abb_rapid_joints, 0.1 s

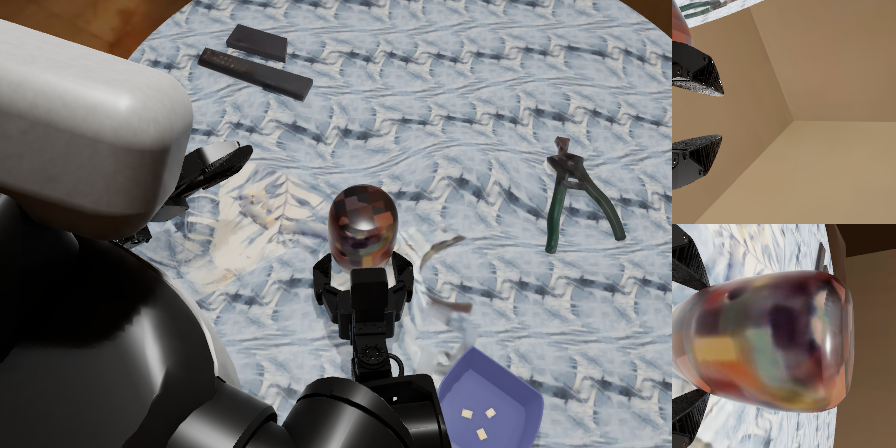R joints 11 -28 31 -101 -16 3 -4, 430 -74 13, 82 44 -37, 48 -88 2, 92. L joints 12 39 -28 -102 96 -3 -49, 392 96 223, 63 -64 43, -54 4 84, 39. Camera -34 -266 967, 44 23 -87, 45 -89 0
T_ROB_R: MoveAbsJ [10.7,-28.0,31.2,-100.6,-16.2,3.3,-4.3], vmax, fine, tool0;
T_ROB_R: g_MoveTo 92.0;
T_ROB_L: MoveAbsJ [12.2,39.0,-27.9,-101.8,96.3,-2.9,-49.5], vmax, fine, tool0;
T_ROB_L: g_MoveTo 39.5;

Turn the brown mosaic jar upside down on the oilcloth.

T_ROB_R: MoveAbsJ [11.8,-28.6,31.0,-101.7,-16.5,3.8,-4.6], vmax, fine, tool0;
T_ROB_R: g_MoveTo 92.4;
T_ROB_L: g_MoveTo 40.3;
